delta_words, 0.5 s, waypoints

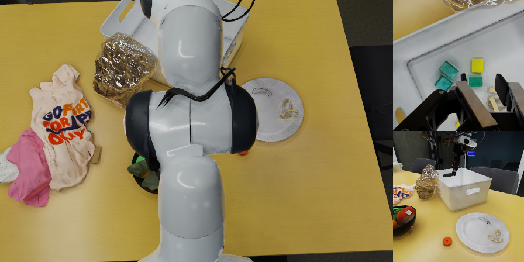R -59 829 679, -19 97 -17, -62 2 78, 40. Camera 1014, 0 92 40, 100 0 0

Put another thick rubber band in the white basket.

R right 195 up 27 near 115 tipaway 2 ccw 18 tipright 6 open 1
